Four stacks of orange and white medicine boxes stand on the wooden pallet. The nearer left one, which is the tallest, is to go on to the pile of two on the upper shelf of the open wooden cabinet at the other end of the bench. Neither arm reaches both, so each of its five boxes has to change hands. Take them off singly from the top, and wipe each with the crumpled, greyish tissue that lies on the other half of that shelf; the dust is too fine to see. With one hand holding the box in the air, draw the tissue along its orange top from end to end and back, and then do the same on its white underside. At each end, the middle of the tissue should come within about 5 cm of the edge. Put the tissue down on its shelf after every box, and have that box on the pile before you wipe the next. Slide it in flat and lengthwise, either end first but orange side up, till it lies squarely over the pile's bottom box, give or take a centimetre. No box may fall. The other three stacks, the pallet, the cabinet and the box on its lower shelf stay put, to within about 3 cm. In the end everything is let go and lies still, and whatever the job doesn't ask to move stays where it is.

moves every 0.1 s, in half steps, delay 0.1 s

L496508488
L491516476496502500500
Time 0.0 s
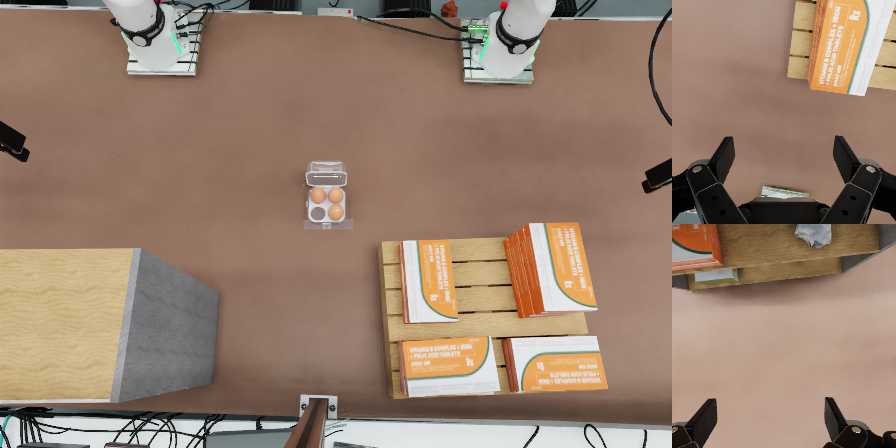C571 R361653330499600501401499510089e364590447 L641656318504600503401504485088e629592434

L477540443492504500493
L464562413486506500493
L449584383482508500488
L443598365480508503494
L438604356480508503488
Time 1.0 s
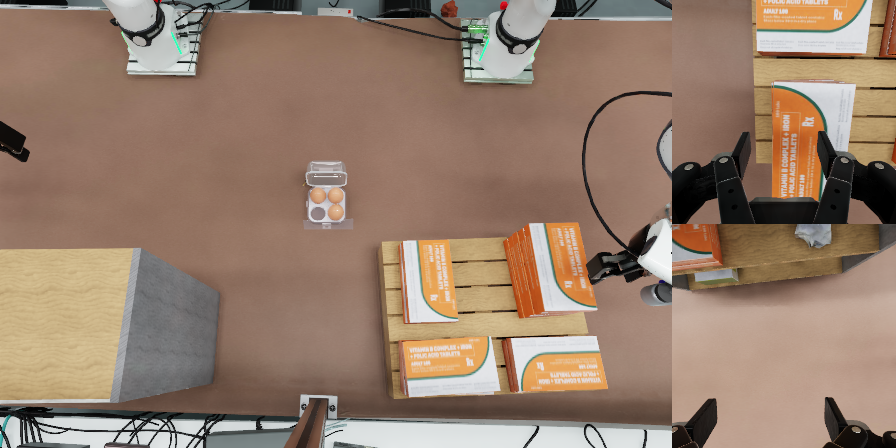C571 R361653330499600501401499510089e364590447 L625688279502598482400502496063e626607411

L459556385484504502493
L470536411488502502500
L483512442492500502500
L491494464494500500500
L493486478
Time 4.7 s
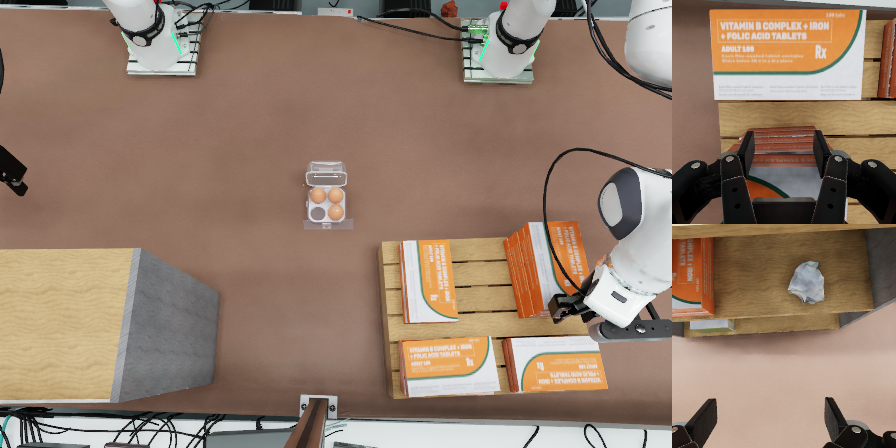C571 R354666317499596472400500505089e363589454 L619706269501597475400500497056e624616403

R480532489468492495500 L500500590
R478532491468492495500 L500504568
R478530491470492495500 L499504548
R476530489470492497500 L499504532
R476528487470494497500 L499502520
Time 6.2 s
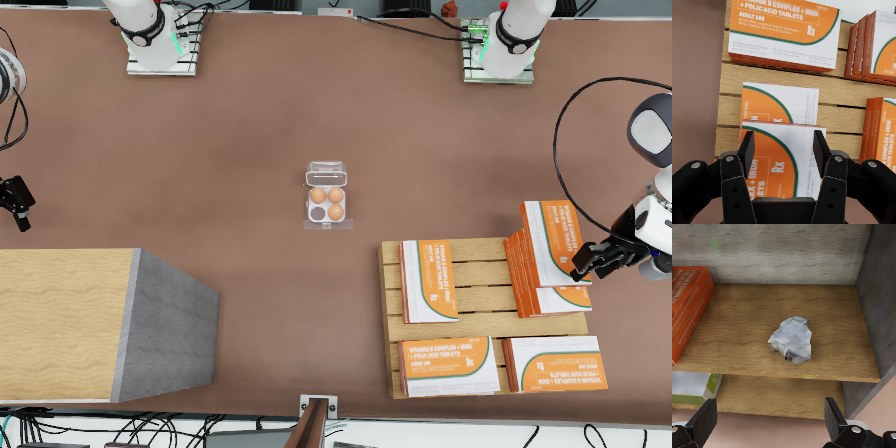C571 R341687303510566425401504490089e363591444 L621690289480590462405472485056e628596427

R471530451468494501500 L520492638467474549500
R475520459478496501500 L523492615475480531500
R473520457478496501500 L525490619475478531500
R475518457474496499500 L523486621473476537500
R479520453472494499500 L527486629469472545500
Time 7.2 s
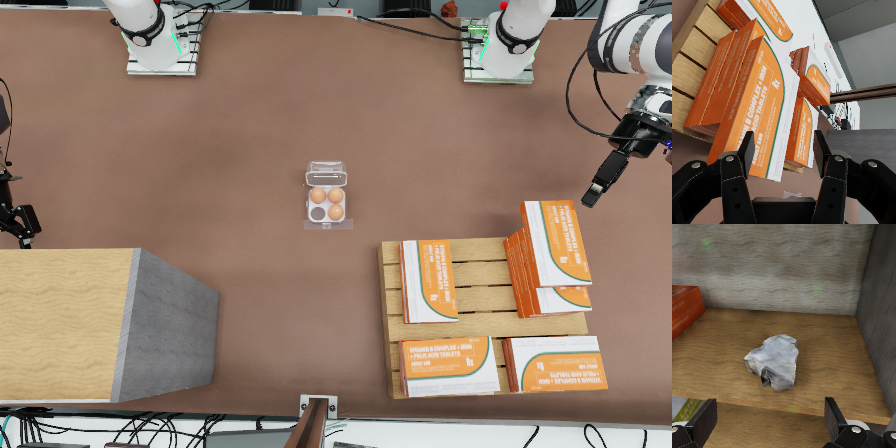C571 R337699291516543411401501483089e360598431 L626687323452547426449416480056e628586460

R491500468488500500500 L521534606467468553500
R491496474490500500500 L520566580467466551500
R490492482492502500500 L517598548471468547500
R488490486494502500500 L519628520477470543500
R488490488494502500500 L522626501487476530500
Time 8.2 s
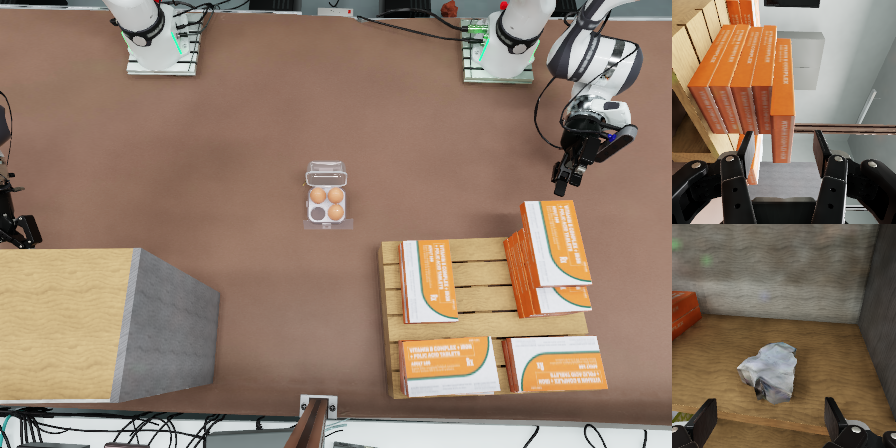C571 R336699287516538409402501483089e360600427 L629705336461499408502400500056e638592436

R496500496 L512512512502492494500
L510516514502492494500
L506516516504494496500
L502514516504496496500
L498510510
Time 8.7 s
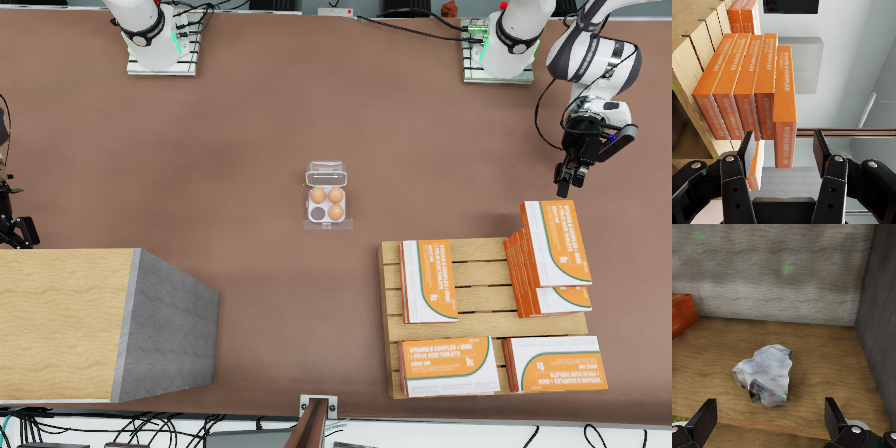C571 R335699286516537409401500483089e360601426 L630705336464499407501400501056e638592436

L496504504
hold
L498498498
L500496498
L502494498
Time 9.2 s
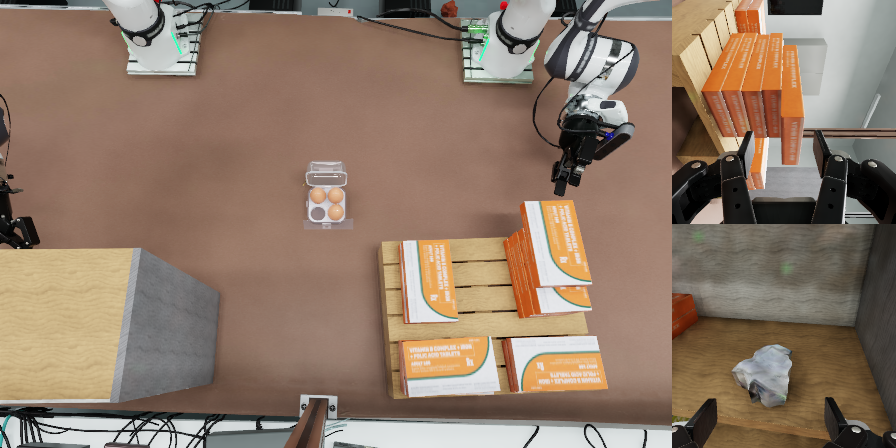C571 R335699286516537409401500483089e360601426 L630707338464501407500400499056e638592436

L500494498
L500494498
L500494498
L500494498
L500494498
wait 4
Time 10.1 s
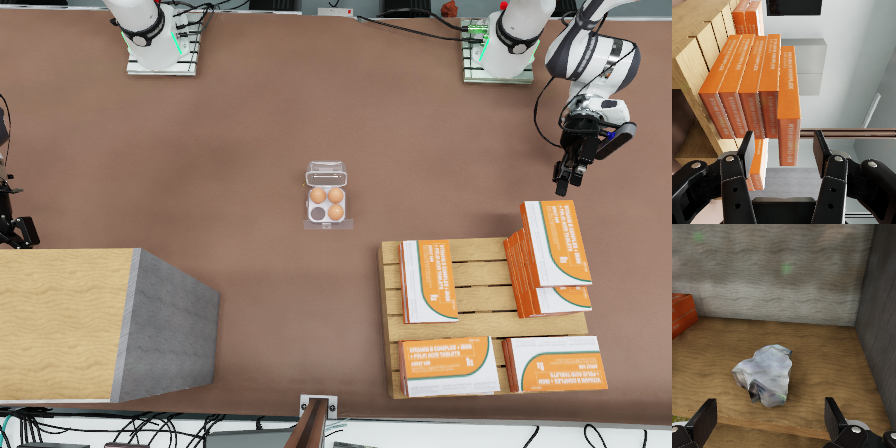C571 R335699286516537409401500483089e360601425 L630706337464500407499400500056e637592436

hold
R506502484 L494502484
R507504466 L489500468
R512508432 L480500436
R516516404 L472500411
R515522400 L468506409
R514528406 L468514415
R506526434504504496500 L481524442
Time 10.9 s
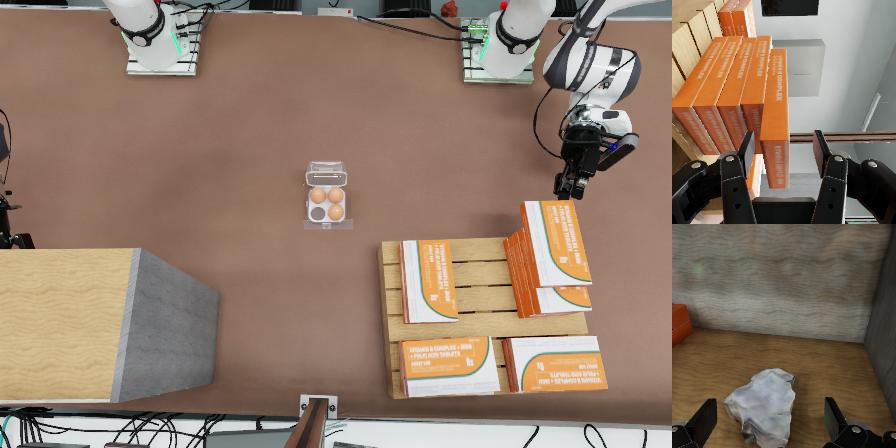C571 R338699275517535408402499482089e361605420 L627702327465500406498400501056e636592436

R501518460504504496500 L491532466
R497512480504504496500 L498534482
R496504492504504498500 L500532488
R496502496504504498500 L500528488
R496502496504504496500 L500524488
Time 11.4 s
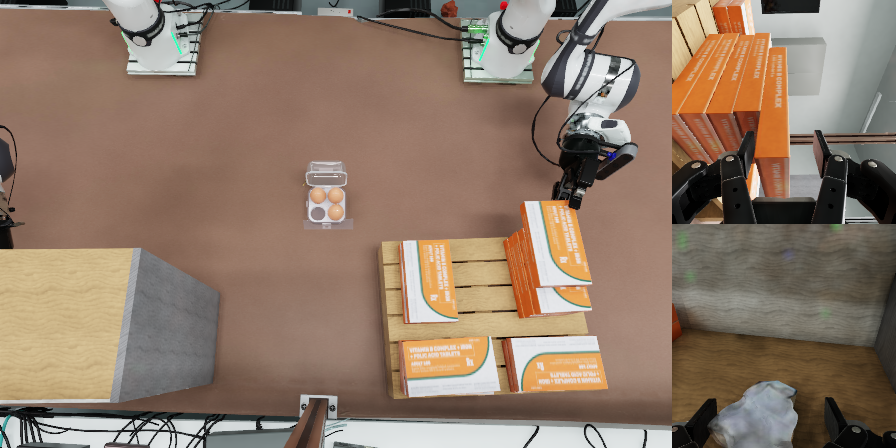C571 R338701269517536408402499482089e361610414 L625703322464500407498400500056e635593432

R498502498504504496460 L498522488500500504460
R502504498502502498460 L498516492500500502460
R502504498502500500460 L500508496498500502460
R502504498502500500460 L502500498498500502461
R502504500502500500460 L502506504500500500474
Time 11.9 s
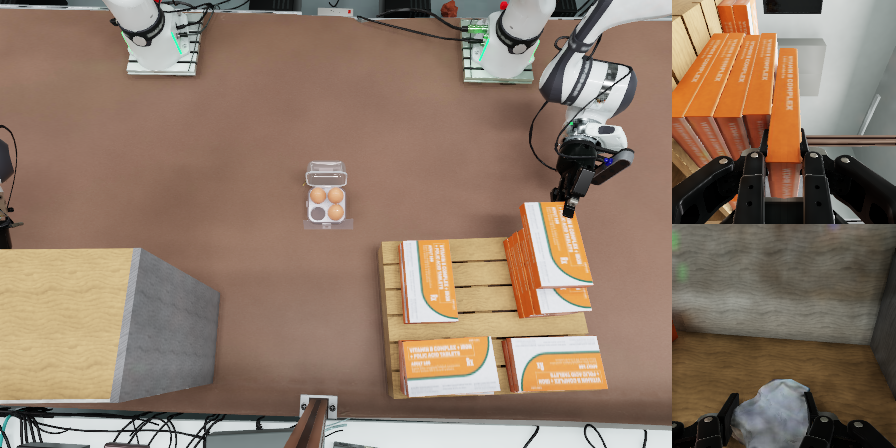C571 R338701269515536408401501484058e361610414 L625705320464500407500400500026e635595429

R502504500500498500460 L502502504500500500474
R502504500500498502460 L502502504500500500474
R502504500 L502502504
R502504500 L502502504
R502504500 L502502504
R502504502 L502502504
R500494508 L502486508
R500482514 L502470514
R501472544500496502490 L487430528500504498490
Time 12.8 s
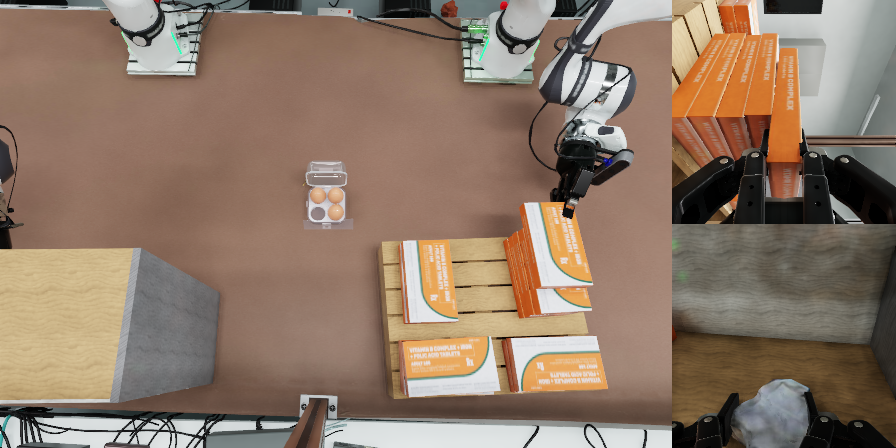C571 R338701268515537408401501484058e361610415 L625706320464499407500400500025e635595430

R500462576500494500490 L473390543500508498490
R501460612500490500490 L415382552500522498490
R502456642498488498490 L361380560498536498490
R506452658498486496490 L319400561496546498490
R510452666496484498490 L301424557496550498490
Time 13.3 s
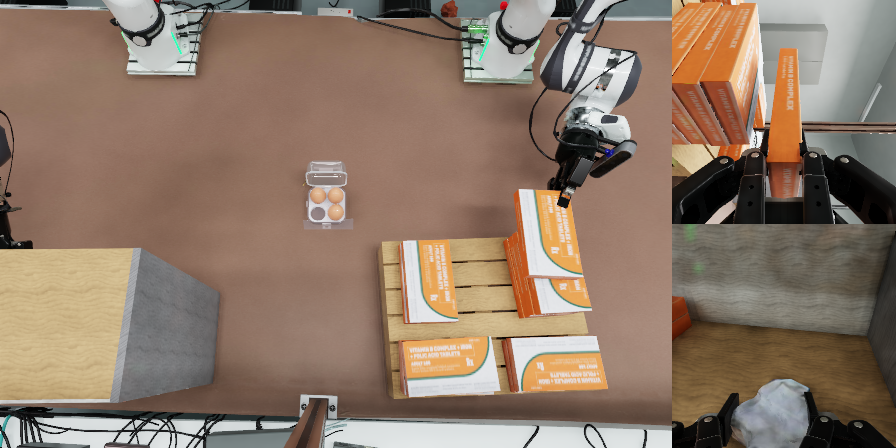C571 R337700281519539410402500480058e361603423 L611694325453500412501400499025e631590440

R536442663494480498490 L299442551498550498490
R562434658494476498490 L303452545498550498490
R598424644492470498490 L307454539498552496490
R623414629492466496490 L309452533498552496490
R643410618492464496490 L311452529498552496490
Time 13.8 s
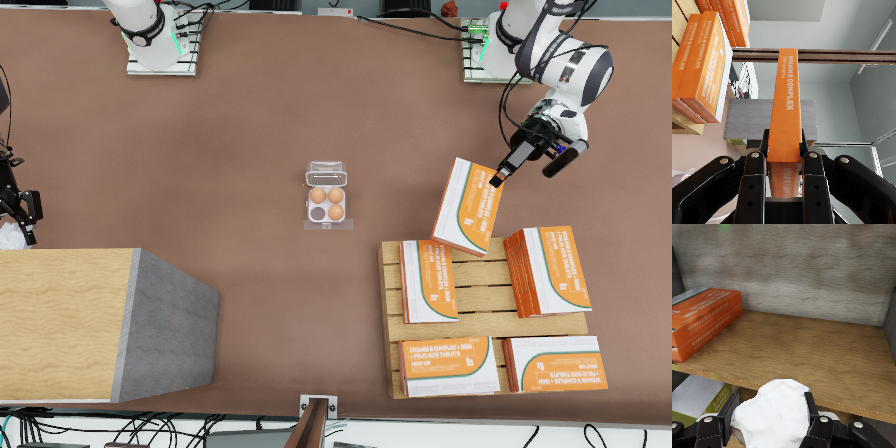C571 R347693303531539413406500466058e360593442 L574689333428499431502400500025e626589445

R651410614494464494490 L311458525498552496490
R653412612496466494490 L309464523498552496490
R649414612496466494490 L306470521498550496490
R645414612496466494490 L306474519498550496490
R641416612496466494490 L304476517498552496490
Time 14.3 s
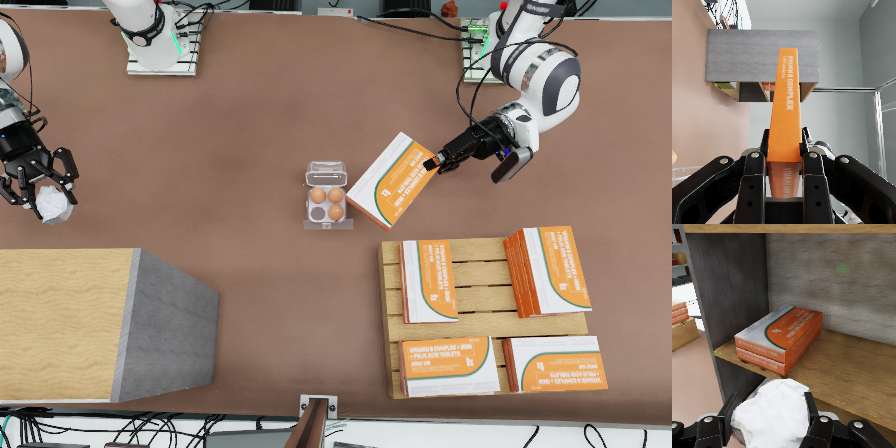C571 R371681317549538421415500448058e362588460 L542683339411499454501400499025e621590442

R639416612496468494490 L304476515498552496490
R637418613496468494490 L306474513496550498490
R637420613496466496490 L304472511496550498490
R635420613496466496490 L304472513496550498490
R633422611496466496490 L304470511496550498490
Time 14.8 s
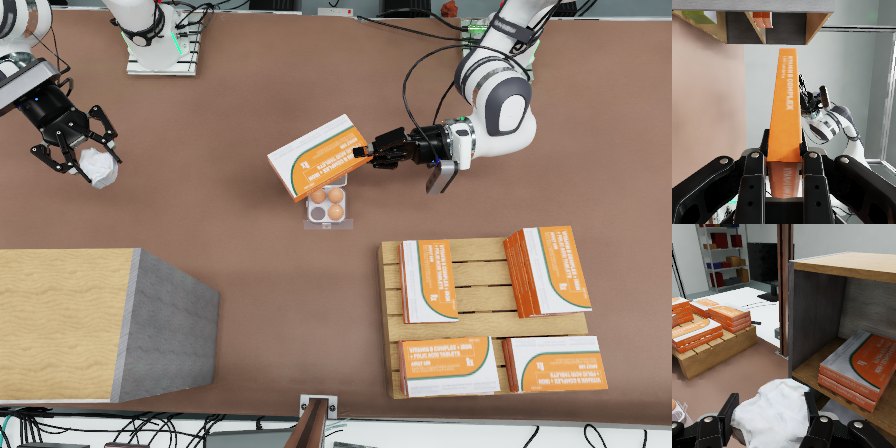C571 R401667333566536434430501429058e362587478 L503681346401500489501400499025e612597428

R631422611496468496490 L302466509496550500490
R625442605498470496490 L312466505496546500490
R621462599498472496490 L322466501496542500490
R594500580498480496490 L362468494496532500490
R570530562498486496490 L396466489496522502490
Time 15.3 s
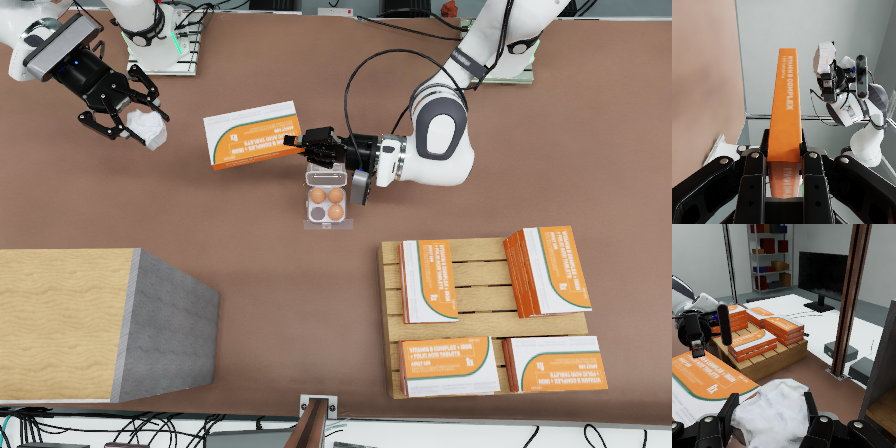C571 R423659346577535447443500418058e362588488 L473679352401500517499400498025e602608416

R545546543498494496490 L440466484494512502490
R531552527 L470464483494506502490
R522548515 L488462484494502502490
R518542508 L494460490
R512526504 L494458492
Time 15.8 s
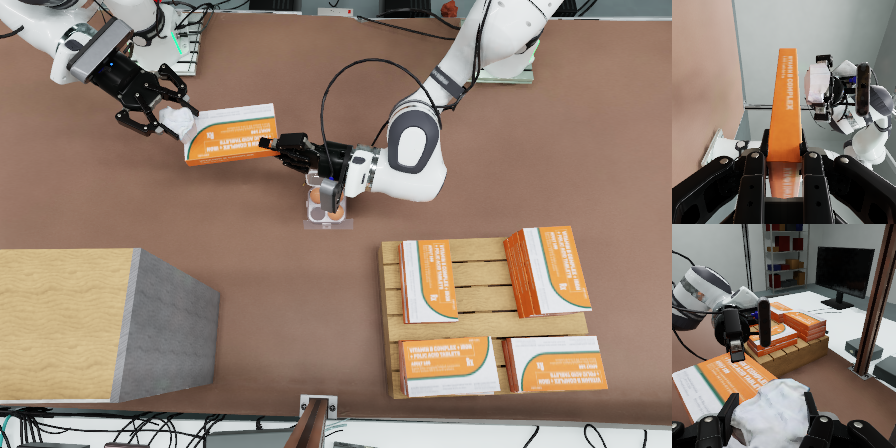C571 R432668353580535451447501415058e362588487 L464680351403500523500400498025e596616411

R506510504 L494458492
R502498504 L496462494
R502492504 L498468496
R502494504 L500474498
R500498508 L500478500
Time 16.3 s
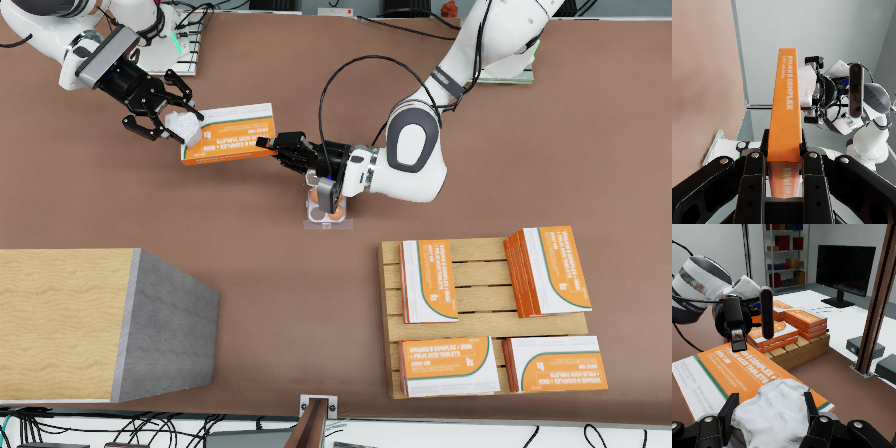C571 R433670352580535451447501415057e363588484 L463678350403501524499400500025e597616411

R500502510 L500482504
R500504512 L500484504
R500506512 L500488506
R500506512 L500490506
R500506512 L500492506
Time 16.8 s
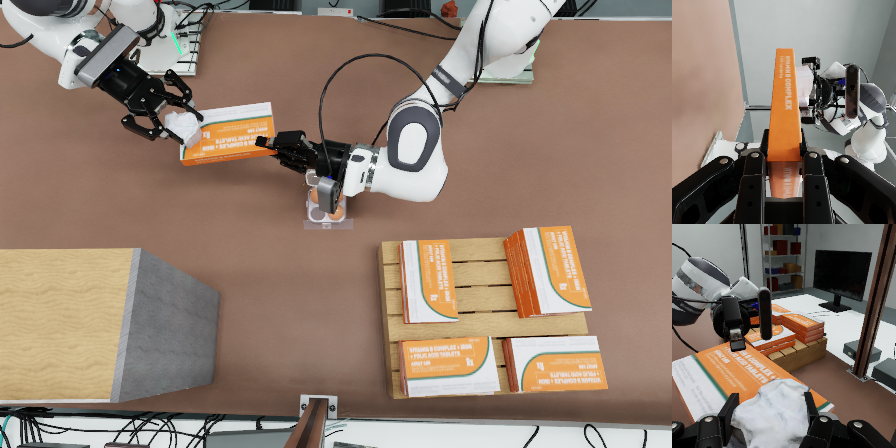C571 R433669352580533449446500416057e363588484 L463676349403500524500400501026e597615411

R502504510 L502492504
R502504508 L502494502
R502504506 L502494500
R500504502 L502494498
R500504500 L502494498
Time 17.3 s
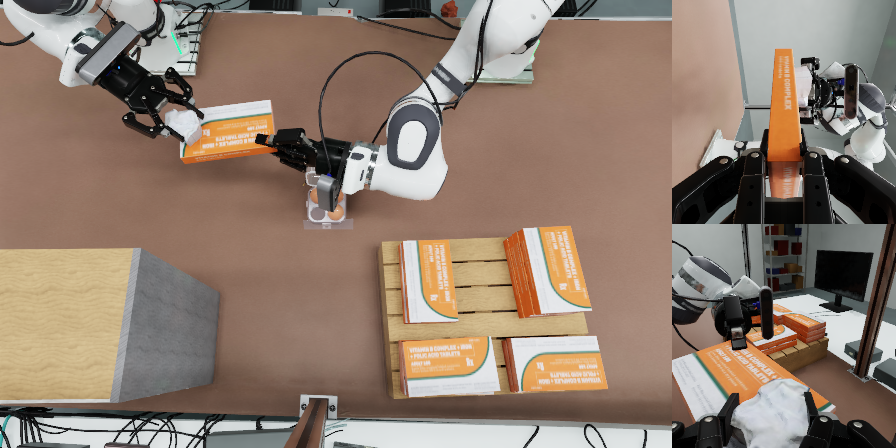C571 R433669353580533450447500415057e363588485 L463676350403501524500400501026e597615411

R500504500 L502496496
R500504500 L502496496
R500504500 L502496496
R500504500 L500496496
R500504500 L500498496
R498504500
R498504498
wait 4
R520504503
R544504509
R587508520
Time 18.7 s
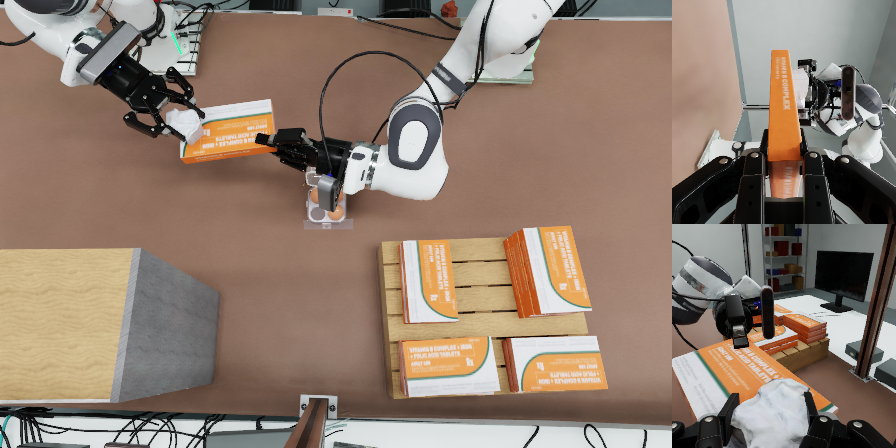C571 R435669354580532450447501415057e363588486 L463675350403500524500400500026e597615411

R621512527502502504490
R647512528 L496500504
R659514528 L496500506
R640516516504500504490 L496502506
R618518503 L496502504
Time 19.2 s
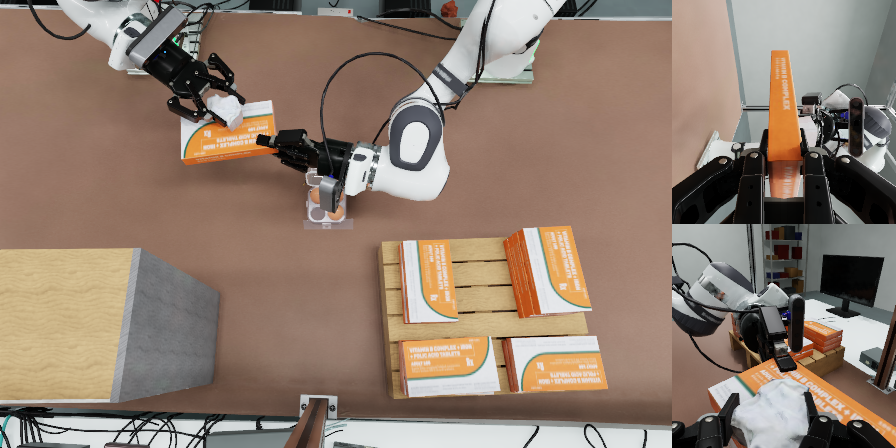C571 R458668363580531448446500416057e366588486 L463675349403499523501400500027e597615411

R576518488 L496504504
R546518481504502504490 L496504504
R509516474504502504490 L496504504
R483514472 L496504504
R443512463 L496504504
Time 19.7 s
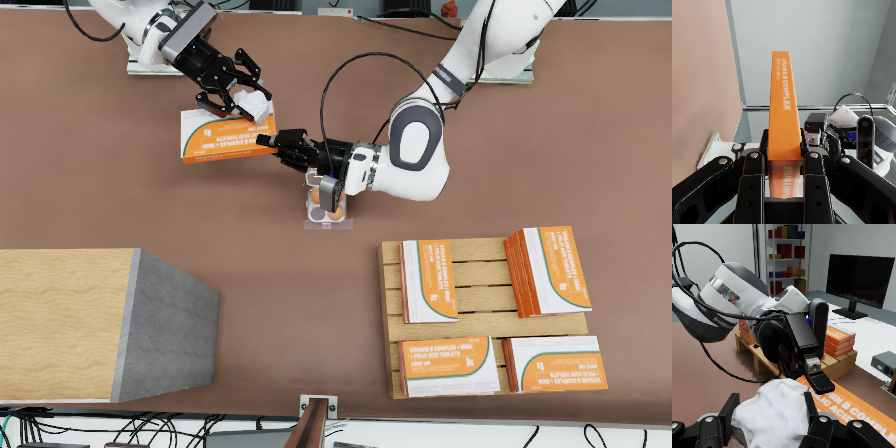C571 R466668364580532449446499416057e368587482 L463675349403499523501400501027e597615411

R405514454 L496504504
R371516449506504502490 L498502504
R347518450506506502490
R339518456506508502490 L504500498
R339518462506508502490 L506498494
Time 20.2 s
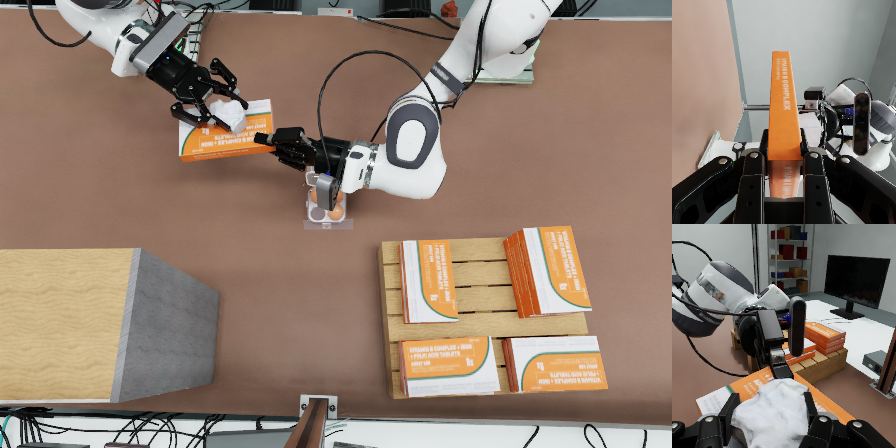C571 R450669357581531450447499415057e366588483 L462675351403500524500400501027e597615411

R363516472506506502490 L506498494
R387514477506504504490 L506498494
R422486482506504504490 L506498494
R446460483506504504490 L506496496
R456404481504504504490 L506498496
